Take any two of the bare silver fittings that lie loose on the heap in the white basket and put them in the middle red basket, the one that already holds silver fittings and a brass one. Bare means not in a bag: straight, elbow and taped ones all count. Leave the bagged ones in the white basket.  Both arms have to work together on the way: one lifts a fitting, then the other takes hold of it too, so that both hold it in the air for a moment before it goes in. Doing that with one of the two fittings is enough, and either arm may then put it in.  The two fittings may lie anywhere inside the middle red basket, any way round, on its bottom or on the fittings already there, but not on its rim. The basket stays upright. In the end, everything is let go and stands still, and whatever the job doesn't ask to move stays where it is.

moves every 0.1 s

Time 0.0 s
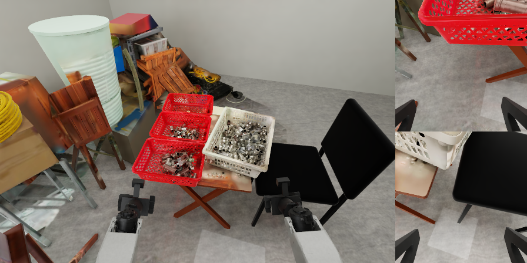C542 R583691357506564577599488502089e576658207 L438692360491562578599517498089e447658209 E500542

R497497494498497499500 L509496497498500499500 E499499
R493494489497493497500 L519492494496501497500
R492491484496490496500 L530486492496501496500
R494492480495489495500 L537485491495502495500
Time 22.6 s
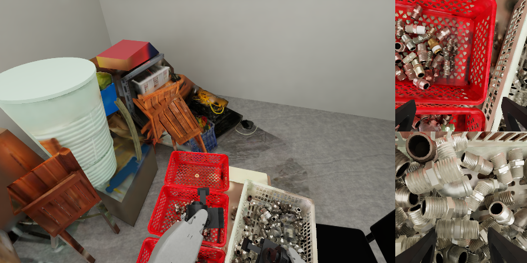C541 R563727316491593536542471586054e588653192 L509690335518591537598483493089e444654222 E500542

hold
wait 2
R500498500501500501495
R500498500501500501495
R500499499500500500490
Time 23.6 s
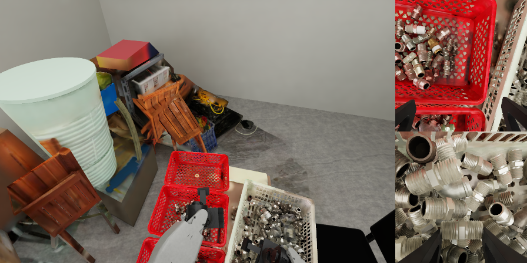C541 R563727316491593536542470586042e588653192 L509690335518591537598483493089e444654222 E500542

R500499500500500500495
R500493499500500500495 L501498500501502497500
R501488498500500500505 L501498501501503494500
R500477498501499501500 L499498501502505491495e459488512
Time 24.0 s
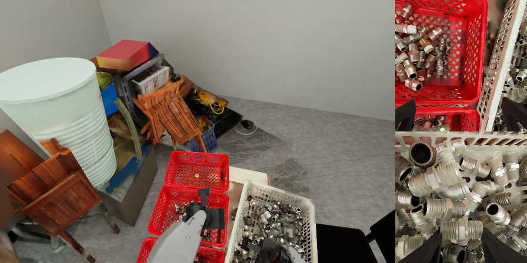C541 R562724316490593537542471586042e588653192 L511691334526589537597476491088e440653222 E500542

R499471498502497502500 L497497501503505490495e449484515
R497466502504493505500 L496495503504507488490e444480517
R493464506506489509500 L492495506505507488490e448479515
R496475506505492506500 L490496506503504493491
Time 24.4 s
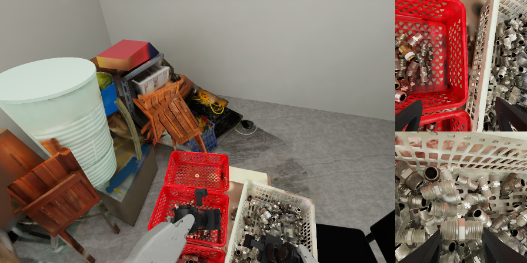C541 R559712317478589540536469588042e593651190 L511690335544581538590461481074e423648227 E500542

R495476506505492506500 L492497504503504493490
R488470507506488509500 L501496501503507487491e468482511
R490477505505491506500 L500499499502505491495e470481513
R493479509506492505500 L489501504502504494491
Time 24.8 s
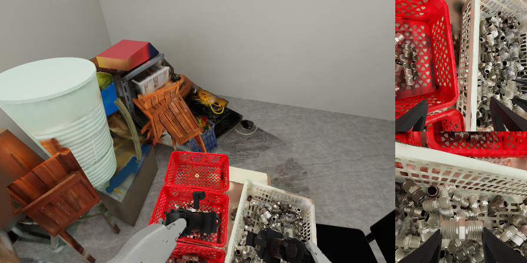C541 R555704319464583542527466590042e597650190 L512690333558573536581448473062e413643230 E500542

R484477511507489509500 L492493510504505489495
R476476515507486511500 L499494504504507486490
R476478520508487510500e508499522 L497500501503507487491e483487507
R473483522508487510500e505501526 L497501500503506488490e486488507
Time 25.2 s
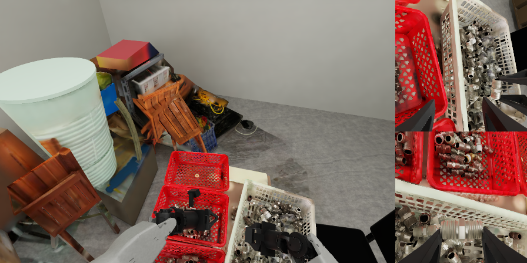C541 R545696324445572542516460590042e598651195 L514688334575557533566434463048e407639232 E500542

R471487520507487510500 L494500503503505491493
R482493515505492506500 L495497506502503495500
R480493516505492506500 L499497503502502496495
R473493517506490508500 L501497500502503495500
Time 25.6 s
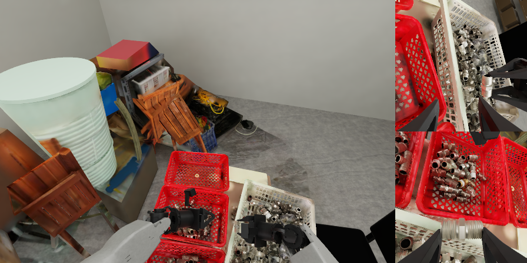C541 R536694329432563538507455589042e598652203 L512687336582548531558430458040e405637234 E500542

R474495515504492507500 L501499499501503496500
R479492516504494506500
R482492513504494505500 L499498502
R485494512503495505500 L500497501
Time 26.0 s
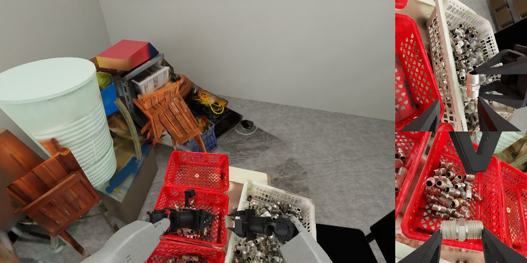C541 R528693334424555534502451587042e595653210 L512688336583547530555429457039e405637234 E500542

R487495509503496504500 L500497500
R490496506502497503500 L500498500
R492496505501497502500 L500498500
R492496505501498502500 L500498500
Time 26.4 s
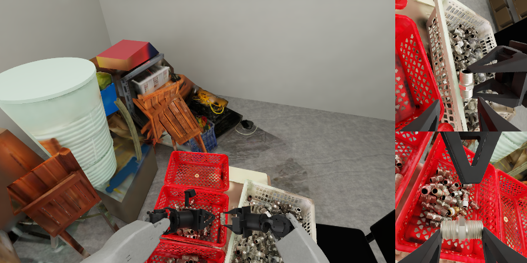C541 R525693336421552532501449586042e593653214 L512688336583546530555429456039e405637234 E500542

R492495506502498502500
R491496504502497503500
R491497504501497503500
R494496504
